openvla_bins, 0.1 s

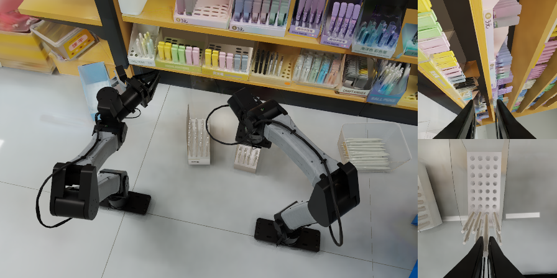R 137 3 1075, 8 21 98, 97 22 -12, 7. L -165 -195 1086, 64 -70 31, 4 -37 -93, 23. Camera 1100, 0 -54 -84

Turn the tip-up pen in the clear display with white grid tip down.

128 130 130 129 128 128 0 128 128 128 128 128 128 61
